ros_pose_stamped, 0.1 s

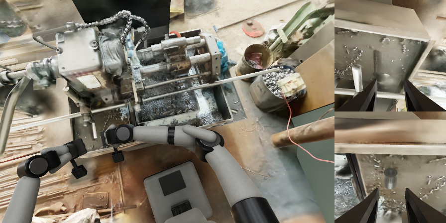R 452 153 160, 20 -2 -98, 10 99 0, 33. L 451 314 213, 28 2 -96, -5 100 0, 34. Camera 256 -22 986, 26 -10 -96, -35 -94 0
right_pose: {position: {x: 0.4519, y: 0.1529, z: 0.1598}, orientation: {x: 0.052, y: 0.993, z: -0.004, w: 0.102}}
right_gripper: {position: 0.0334}
left_pose: {position: {x: 0.4508, y: 0.3138, z: 0.2135}, orientation: {x: -0.026, y: 0.989, z: 0.005, w: 0.142}}
left_gripper: {position: 0.0337}

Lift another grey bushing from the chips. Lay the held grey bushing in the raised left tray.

right_pose: {position: {x: 0.4547, y: 0.1502, z: 0.1605}, orientation: {x: 0.062, y: 0.993, z: -0.006, w: 0.104}}
right_gripper: {position: 0.0339}
left_pose: {position: {x: 0.4507, y: 0.3135, z: 0.2136}, orientation: {x: -0.026, y: 0.990, z: 0.005, w: 0.142}}
left_gripper: {position: 0.0343}
